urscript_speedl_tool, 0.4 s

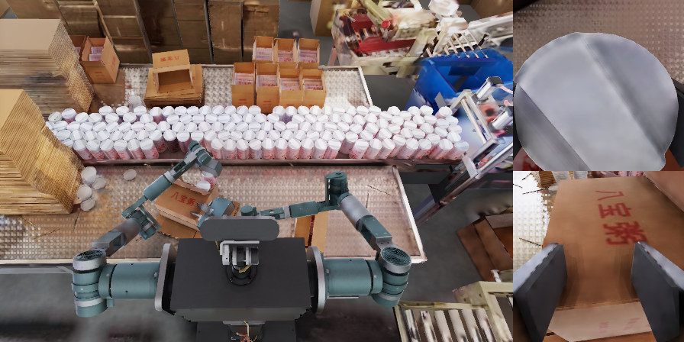R -228 1149 538, -80 41 44, 48 0 88, 40. L -198 1183 747, 8 98 19, 92 0 -38, 62. Camera 1314, 2 84 54, 100 -2 0

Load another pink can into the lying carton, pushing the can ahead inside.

speedl(in_tool([0.001, 0.000, 0.001, 0.00, 0.00, 0.00]), a=5) # right
rq_move(128) # right
speedl(in_tool([-0.011, 0.001, 0.000, -0.01, 0.01, 0.01]), a=5) # left
rq_move(189) # left
